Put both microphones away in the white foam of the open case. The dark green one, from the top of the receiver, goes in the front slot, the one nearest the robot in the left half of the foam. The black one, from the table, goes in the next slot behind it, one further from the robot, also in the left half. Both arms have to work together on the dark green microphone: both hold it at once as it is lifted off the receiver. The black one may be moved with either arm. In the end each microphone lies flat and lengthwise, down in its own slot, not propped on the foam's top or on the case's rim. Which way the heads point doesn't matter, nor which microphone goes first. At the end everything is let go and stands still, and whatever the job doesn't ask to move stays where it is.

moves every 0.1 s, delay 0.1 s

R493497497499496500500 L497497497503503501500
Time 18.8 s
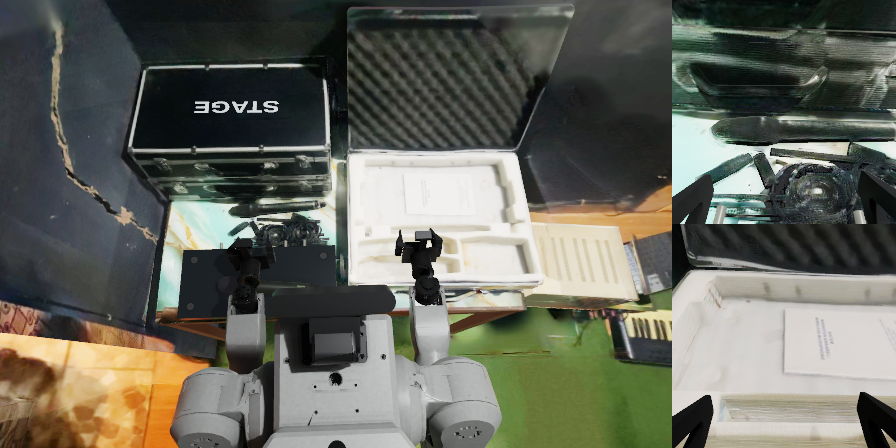C570 R559804356498537593600499503089e559791197 L435803352497535593600497505089e445790192

R484494495498491499500 L497496493505507502500
R471488491497483498500 L491495486508513505500
R461487487495477498500 L487495480510517508500
R453485483494473497500 L484495476511521511500
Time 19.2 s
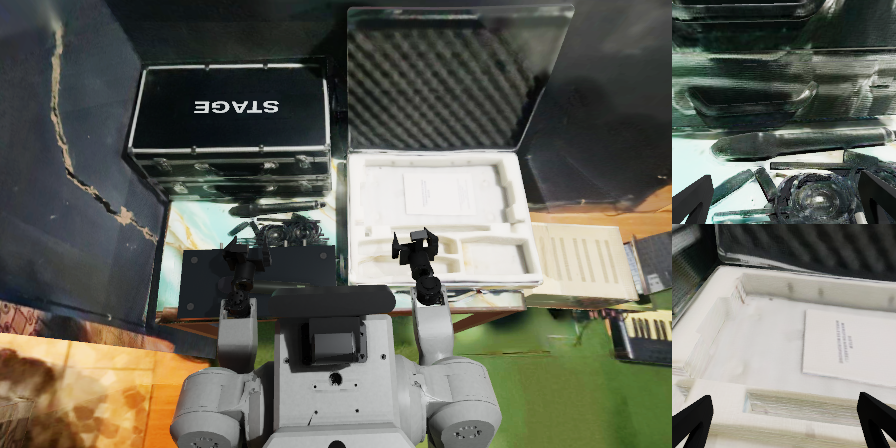C570 R549800353480541589597498523089e568790198 L432798348509522597599504490089e435787187

R451484482494471496500 L483497474510523512500
R446486481493470495500 L483500474508525515500
R445488481492469494500 L482502474507525517500
R442490480491469493489e558497550 L484505474504526519494e437469496
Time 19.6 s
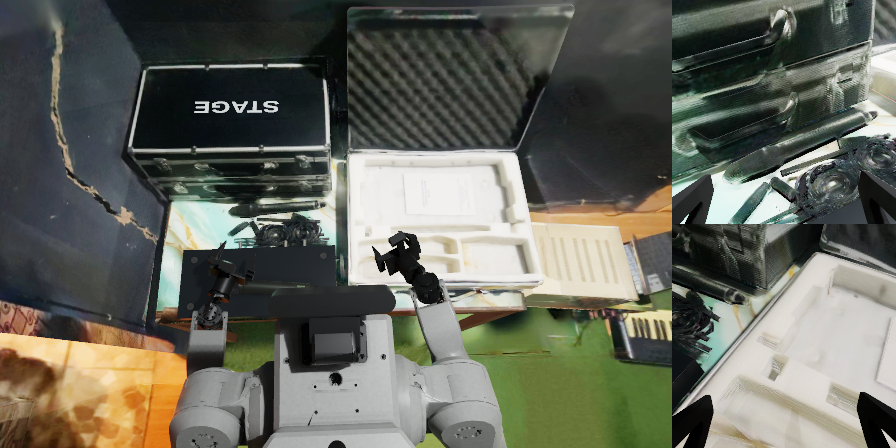C570 R532797345455550574585497553089e585788202 L427795340532514594592521466089e416779181

R440493479490469492489e553498562 L482507474502526521494
R437496477489469490482e544499574 L482509475498525522495
R434499477488469489488e546494591 L483510475496524523500
R437510473487471486493e597445652 L483512475494523524500
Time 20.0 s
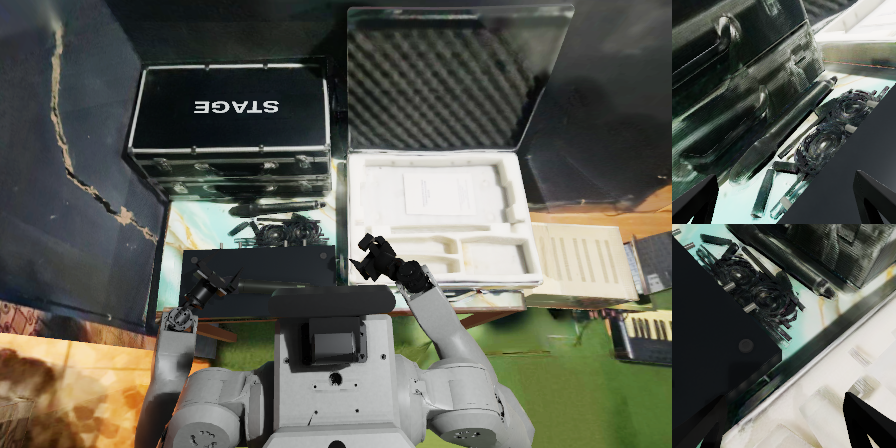C570 R510795336437563546560500580065e602787223 L420797330557527578563546438082e394768180

R444505478489476488500e590440649 L489509483495514515500e485489502
R437513471487472483500e584419688 L490509483494513515500e492495502
R426523464486469477500e564405719 L490510482492513517500
R413532455486466471500e537391748 L486511479489517522500
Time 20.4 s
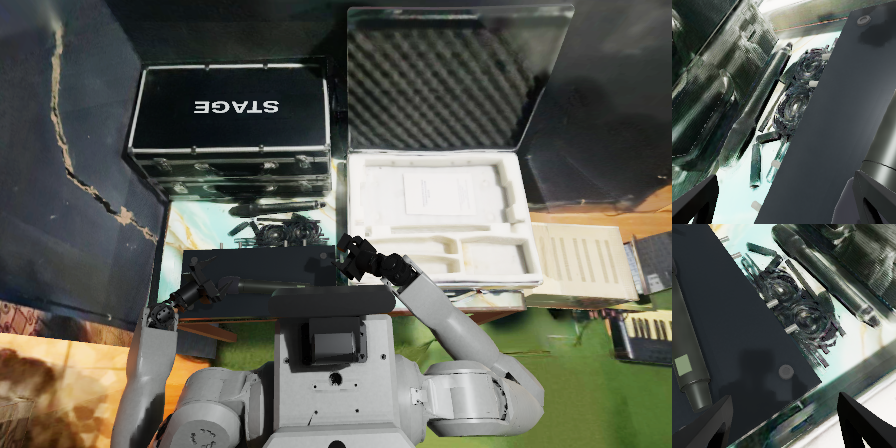C570 R498791334432562538550502587065e608785239 L416800324562545564540551424082e385762181

R402542447488464464500e507382768 L482509481487516523500e473483513
R393553441491462458500e475371785 L485511479485514523500e482491514
R390562437494462453500e450364790 L488509485487509519500
R388571433498461448500e426358792 L490508486488509516500
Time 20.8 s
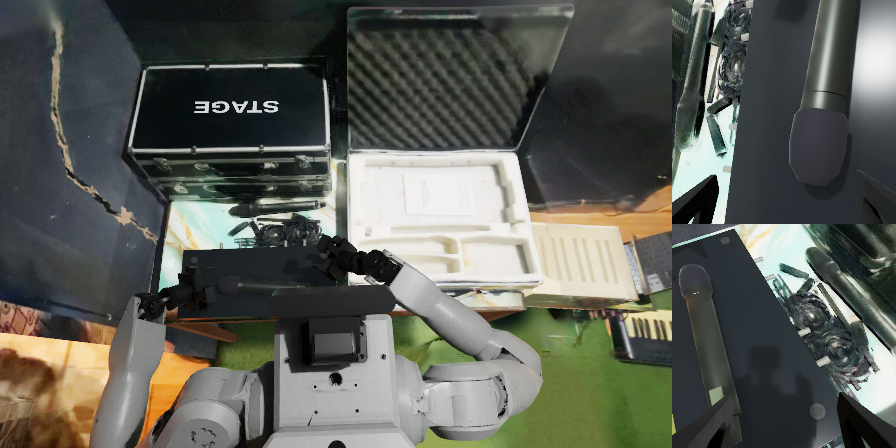C570 R482787330426561529539504592065e609783257 L409805315553576538507541409082e375756186

R397577433500463446500e417354783 L492506489491507512500e494501511
R404582433502464444500e408353773 L495504491493505509500e507512505
R420585437503466443500e412354757 L500502498497501502500
R436588442504469442500e417356740 L502501500
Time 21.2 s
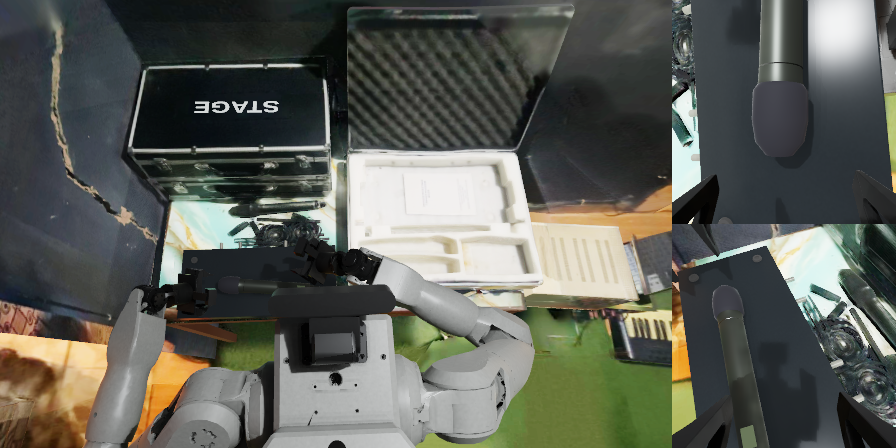C570 R467784326423560521531507595065e604781274 L406807312545585526495532405082e373756189

R451590447506471443500e422358724
R465591453507474443500e428361707 L500502499
R479591460508476444500e433365691 L500502499
R491590466509479446500e439370674 L500502499
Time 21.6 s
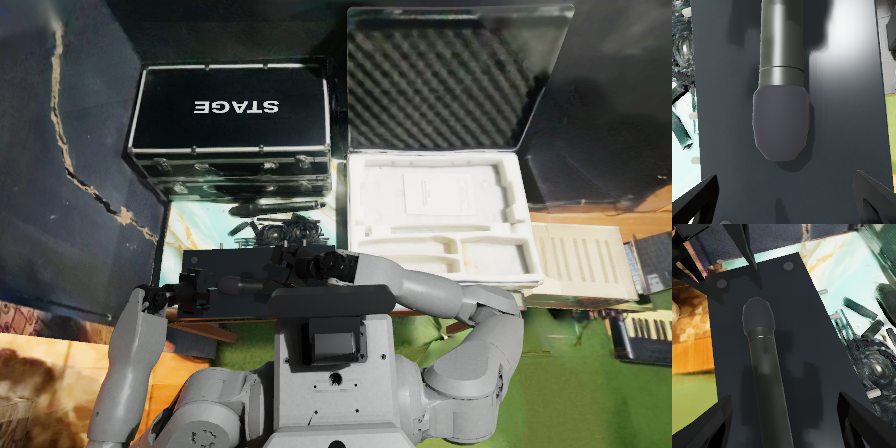C570 R454785319423563512522508597065e598777290 L406807312545585526495532405082e373756189

R501588473510481448500e445375658
R510584480511483451500e450382641
R517579487511486454500e456390625
R523574493511488457500e461398610
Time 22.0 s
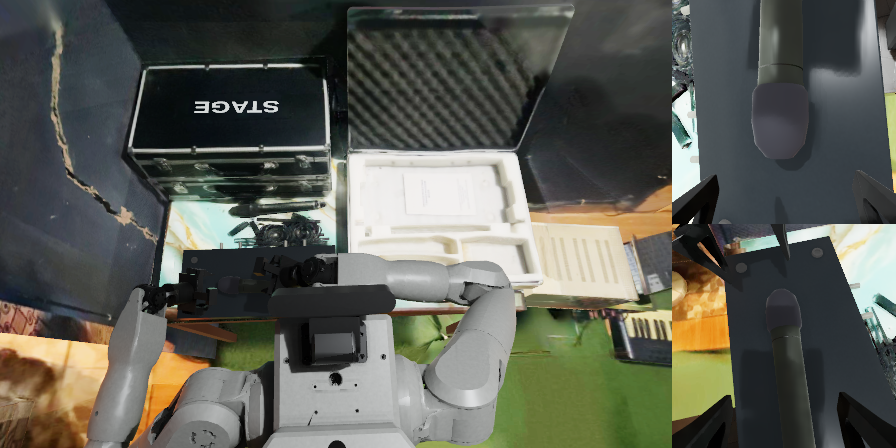C570 R448790312430571506514505599065e592769305 L406807312545586526495532405082e373756189

R527566499511490462500e466408595
R529558504511492466500e471418580
R529549508510494471500e476429565
R527539511509495476500e481441551
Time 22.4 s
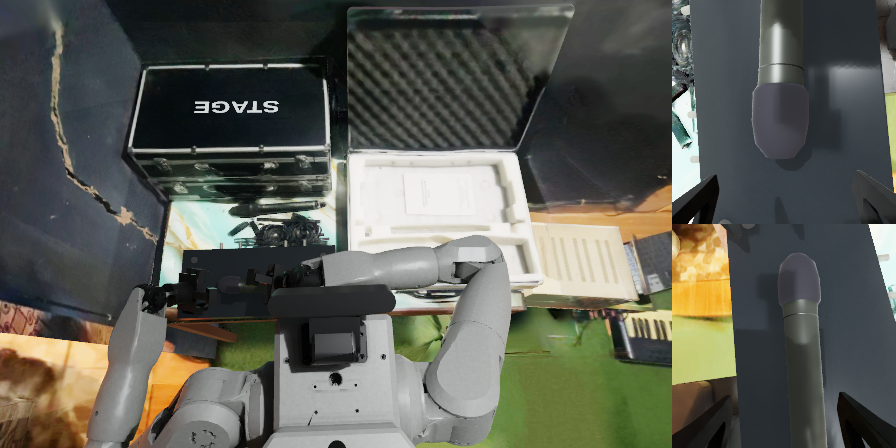C570 R449799309443582505509500600065e587758319 L406807312545586526495532405082e373756189

R523529512508497482500e486454538
R516518512506498488500e490468525
R508507509503499494500e495483513
R501499506
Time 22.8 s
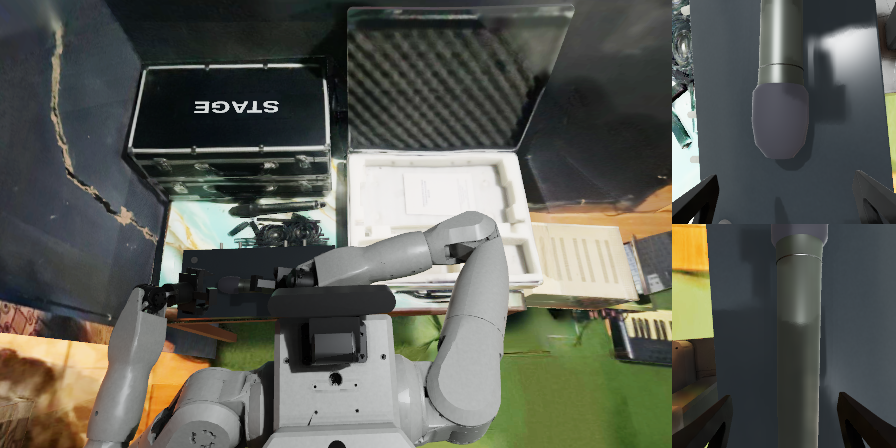C570 R454806312456589510505492600065e583747328 L406807312545586526495532405082e373756189

hold
R501502500
R501502500
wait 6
R500508502 L504506503501500500495
R499516503 L507512506501500500495
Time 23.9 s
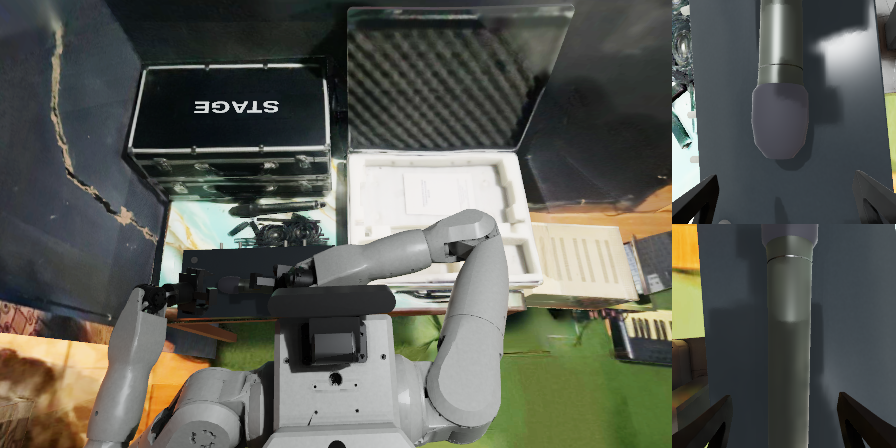C570 R454807312457590510505492600065e583747329 L407807312545585526495531405080e373758190

R495526505501501500494 L512521510500500501494e511519510
R490529506501501501494 L513526513e512523514
R487529503 L514524514
R487526500 L511521511
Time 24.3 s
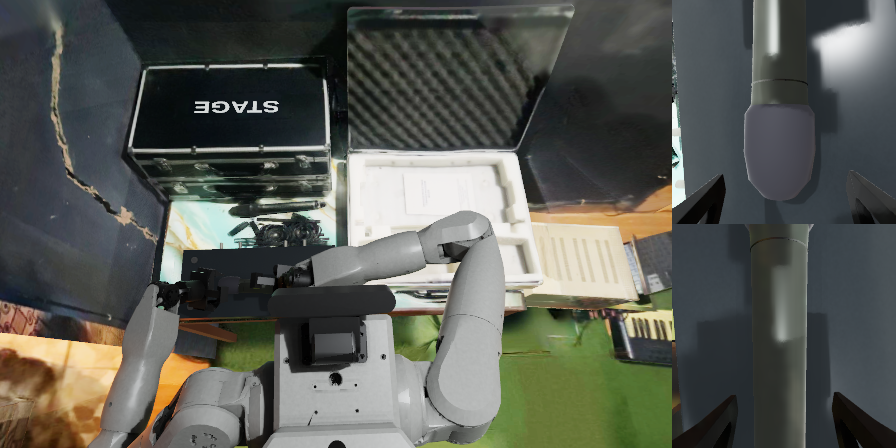C570 R452818315457590511506491599059e580749329 L413817315545586525494531405074e376762194

R489516501 L506516507
R492510501e494513493 L503510507
R496504500499500500490e499510493 L501504504501500500490
R499503498499501500490 L500501502501500500490
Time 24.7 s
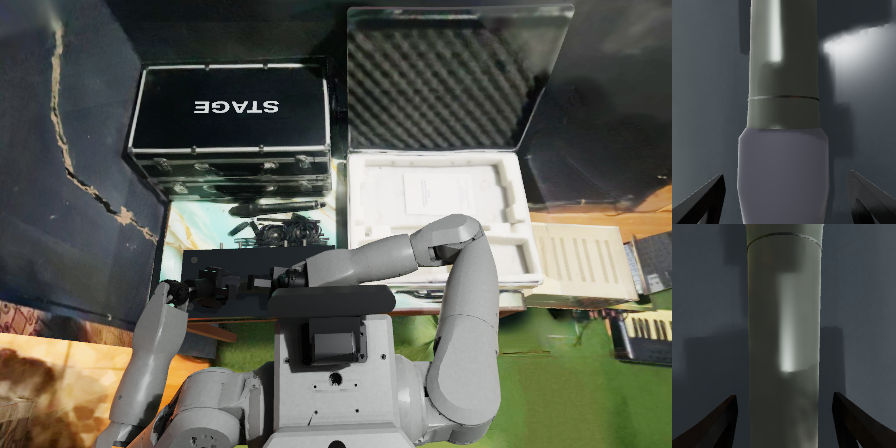C570 R448823315457589511506490599054e577752327 L415822317545586525494531405069e377765196

R500501499499500500495 L500501500500500500495
hold
R500499502
R500499502
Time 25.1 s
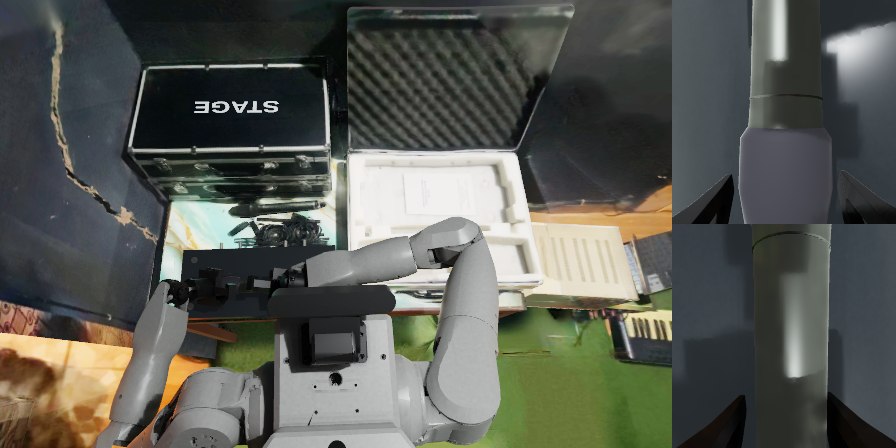C570 R449824314457590510506492599048e577753326 L415822318545586525494531405063e377765196

R500499501500501500460 L500500500500500500460
R500499500500500500460 L500500500500500500460
R500500499500500500460 L500500501501500500460
R500500500500500500461 L500500501501500500460
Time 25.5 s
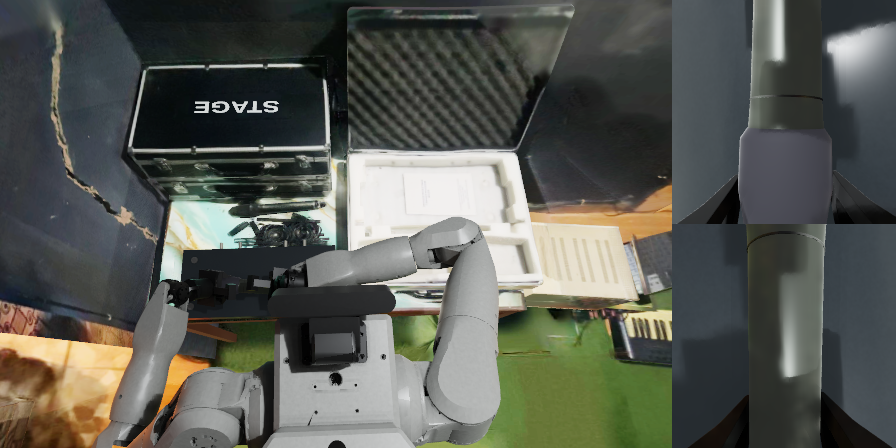C570 R449824315457590511506491599040e577753326 L415822317545586525494531405053e377765196

R500500499500500500461 L500500500500500500460
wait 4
R502489501 L501489501
R503479501 L503478501
R507466502 L507467501
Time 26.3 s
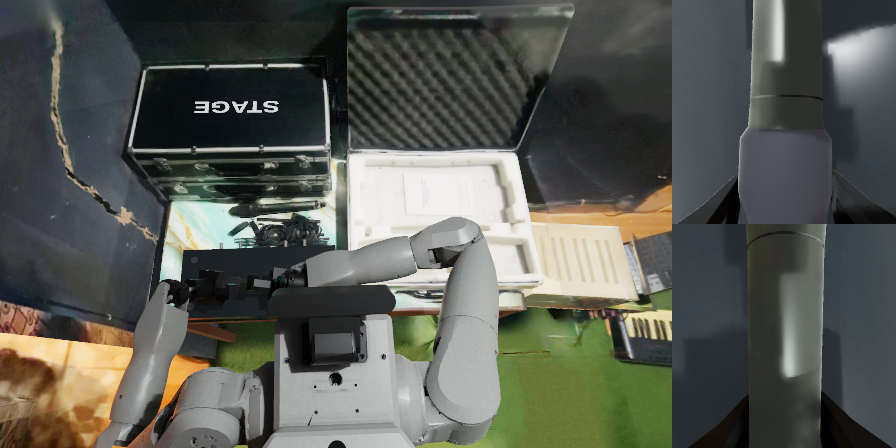C570 R449821314458590510506492600040e578752327 L415820317545586524494530405053e377765196

R509459504 L510460503
R518463504 L519463503
R525470505 L526470503
R534481507 L533480505501499500538
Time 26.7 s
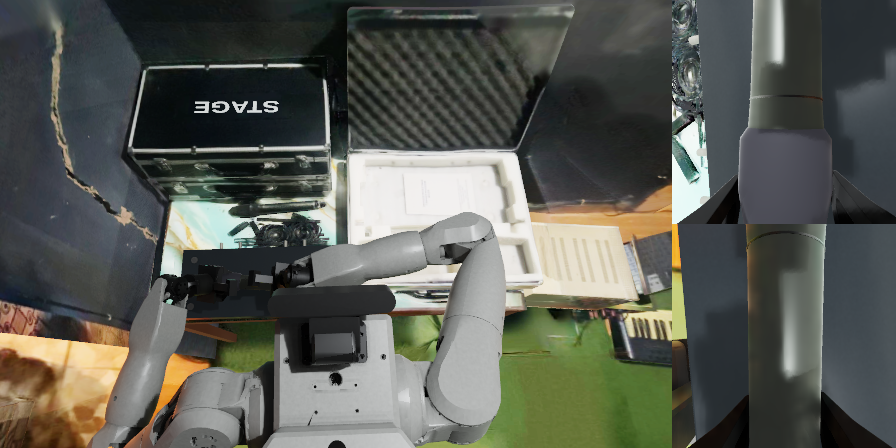C570 R455808315458590510506492599040e585747328 L421806318545586525494530405053e375765198

R538489508 L537488506501499500538
R542495508501499500490e542475493 L532488504501499500533
R543495510e544476488 L525484502501500500513
R552494514502499502490 L513476498
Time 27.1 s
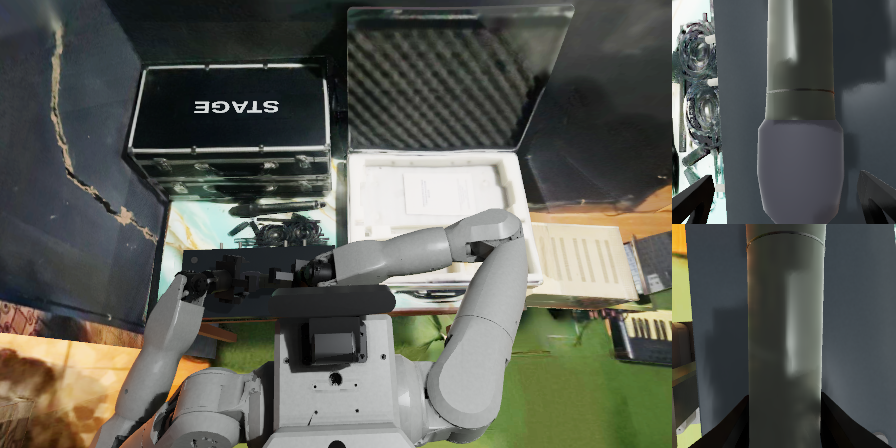C570 R472807316460591507503494600040e600738325 L434801320544586527495532405088e375767203

R560494517504500502490 L505471494
R572497516503499500490e568474458 L496469491
R578497516503499500490e572477444 L491471489499499500500
R584497517504498501490e575477432 L489477489
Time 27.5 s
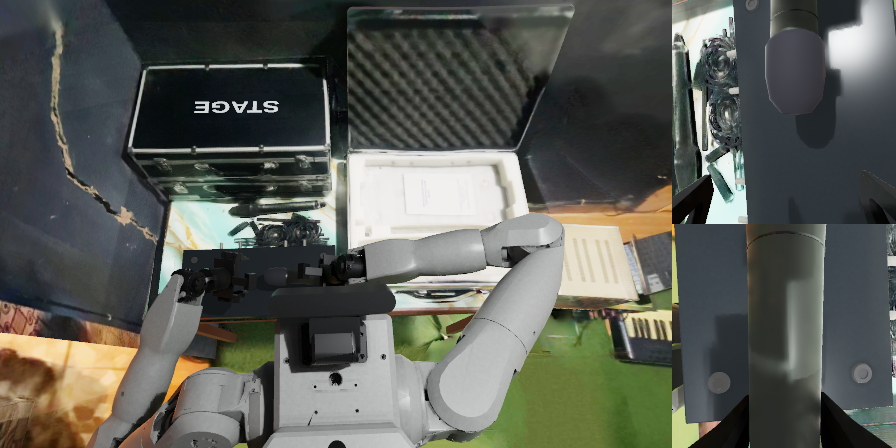C570 R489807320459591508502492600040e616730319 L434791319544585528495534406089e375767203

R594499514503498501490e576473421 L489481489
R605500515503498500490e577470409 L491488491
R615501516504497500490e575467399 L494492494e493491497
R625503515503496499490e571466390 L498497495e493492499
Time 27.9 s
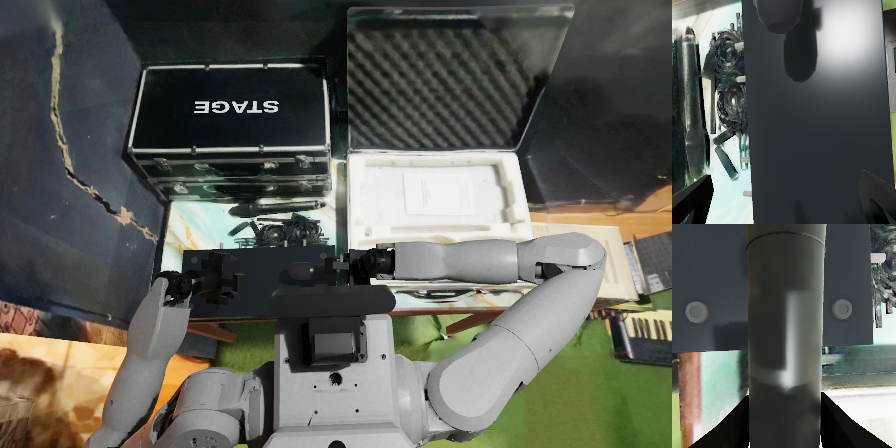C570 R510808325458590509500490599040e634725302 L429783316544585529497533406089e373764201

R634504515504496499490e566465384 L500500496
R635511515504496498490e557468387 L500500498
R637519514503497497490e548471393 L501500498
R624523510502497497490e538477407 L501500498
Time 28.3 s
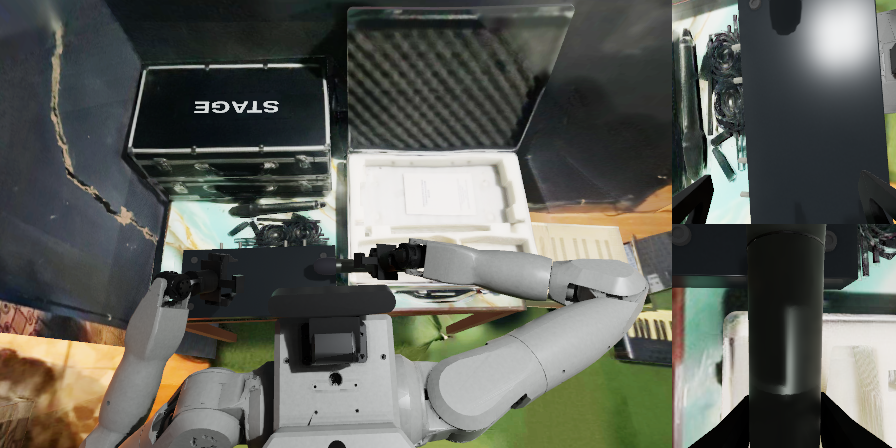C570 R529809330456589511499487599040e646720285 L429783315544585528496533406089e372762200

R609524505501498496490e529482422 L501500498
R584521500500498496490e520486442 L501500498
R556515496500499497490e512490463
R524507496
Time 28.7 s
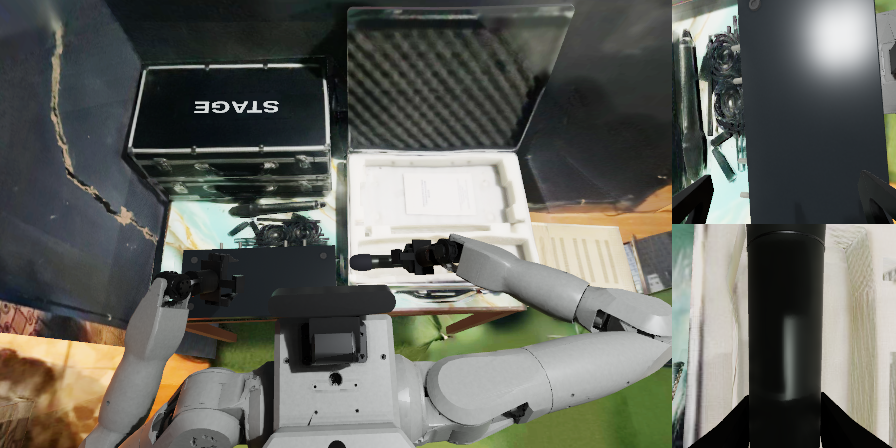C570 R558816333460591511497486599040e653716269 L429783315544585527496533406089e372762200

R497497499
R490492504502498502490
R494494504
R496495504
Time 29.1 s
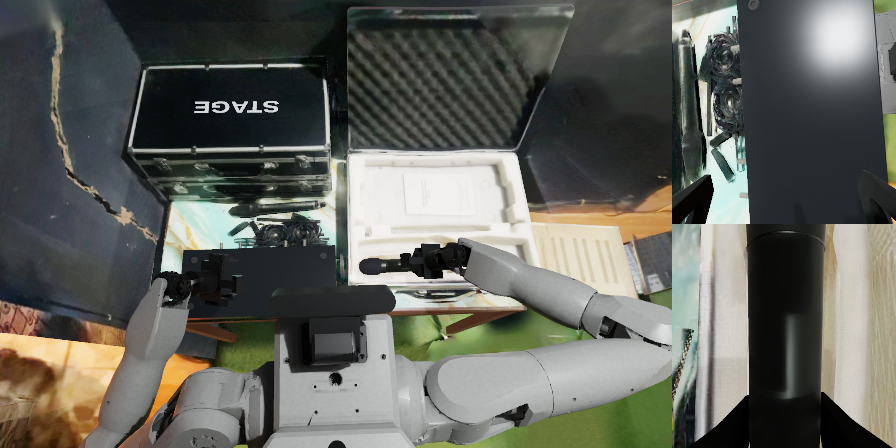C570 R558816331459591510496487599040e654715265 L429783315544585527496532405089e372762200

R496495504
R497496504
R498498502
hold
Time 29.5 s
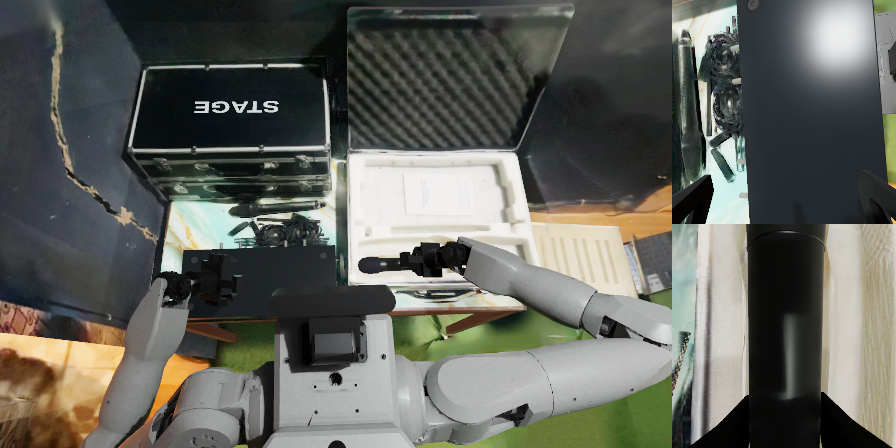C570 R557815332459591511496487599040e654716265 L429783315544585527496532405089e372762200

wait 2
R500506502
R501513503
R501521501
R502526498
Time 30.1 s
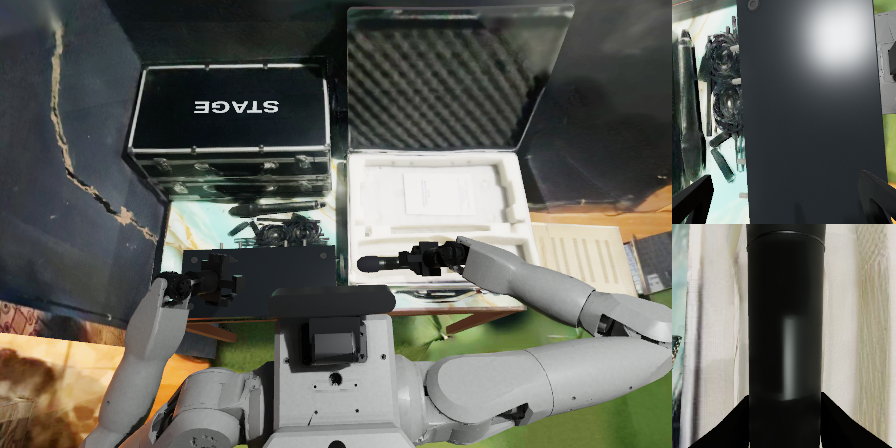C570 R557818334458590512496485599040e654717267 L429783315544585527496532405089e372762200

R502525497e496518498
R501524496e496520496
R500520495e496518495
R501523491e497516496
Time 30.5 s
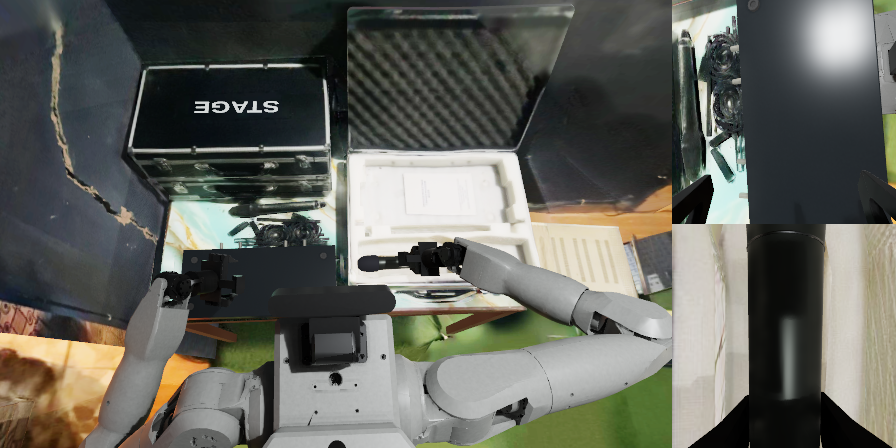C570 R557823335458590513496483599040e653720268 L429783315544585527496532405089e372762200

R500500500500500500490
R500500500
R501502496
R501502497
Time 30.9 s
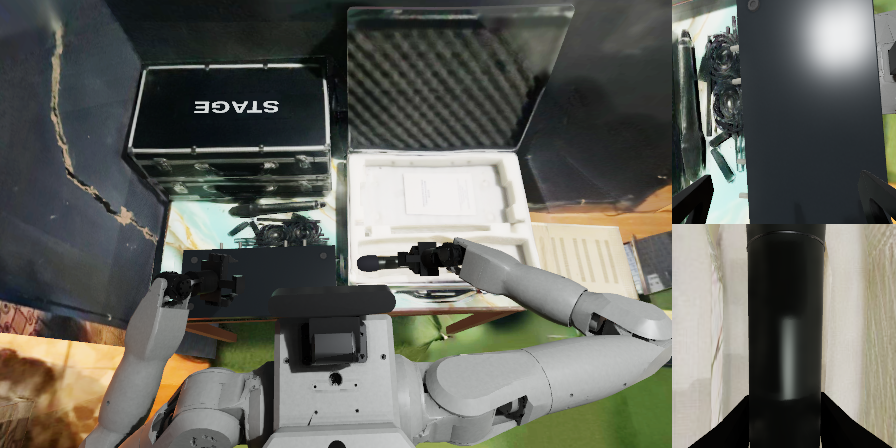C570 R557823335458590514496483598040e653721267 L429783315544585527496532405089e372762200

R501502497
R501502497
R501502498
hold
hold
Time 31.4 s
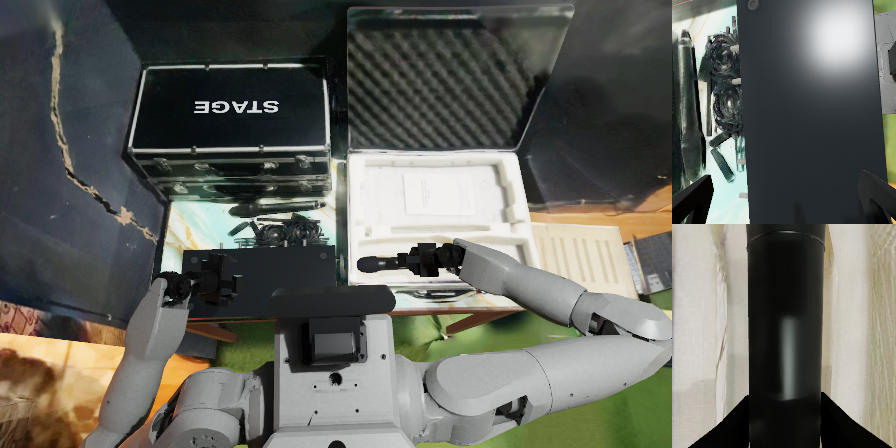C570 R557823335458590513496484599040e653721267 L429783315544585527496532405089e372762200

hold
R502499497
R503498495
R504500493
R505502493
R503506495
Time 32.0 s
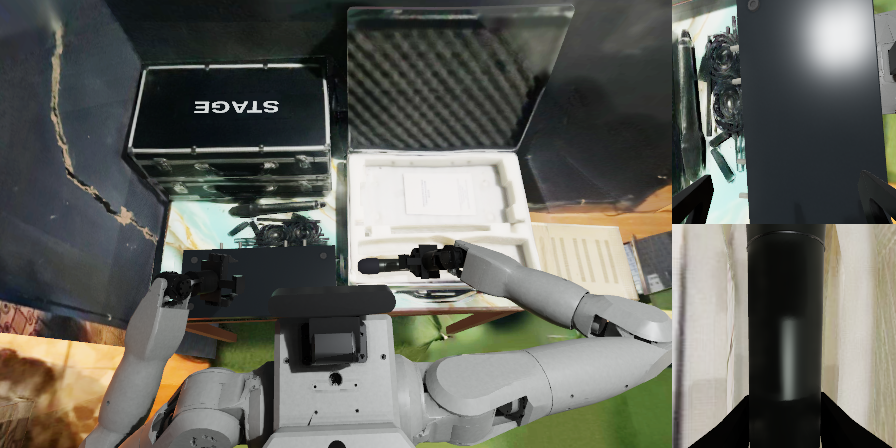C570 R557823333458590513496484599040e653721266 L429783315544585527496532405089e372762200

R502507497
R501506499
R502506501e498507498
R500507502e498509499
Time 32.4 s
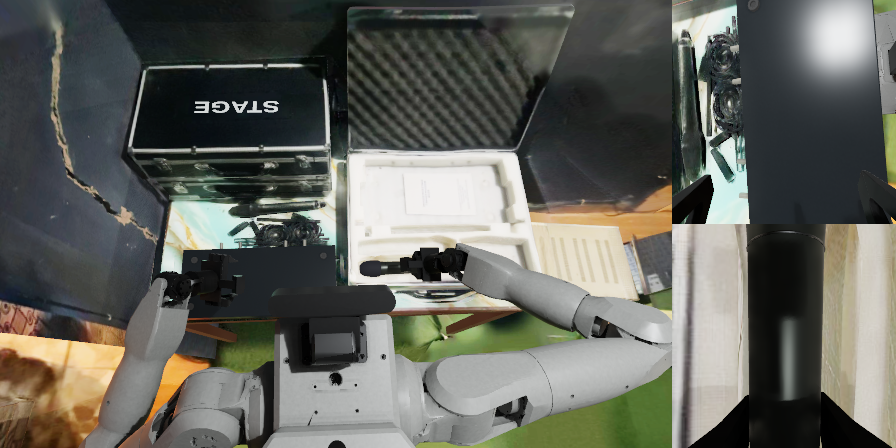C570 R559825333458590514496483599040e653721265 L429783315544585527496532405089e372762200

R499506500
R499509494
R499507496
R500503502
